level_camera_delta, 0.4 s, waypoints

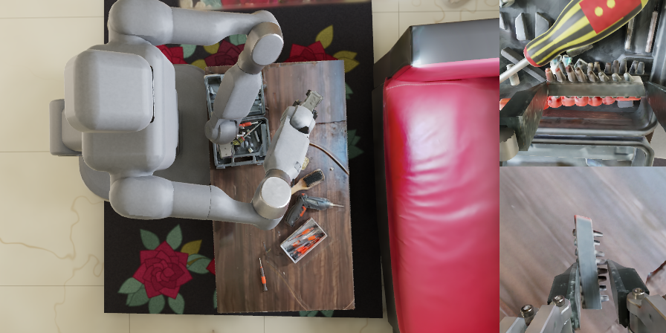R 153 1925 210, 17 95 26, 83 0 -55, 25. L -135 1952 109, 0 100 -1, -99 0 -15, 74. Camera 1992, -3 100 0, 100 3 0

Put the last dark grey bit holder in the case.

R500500500500500500475 L497503502501499500514
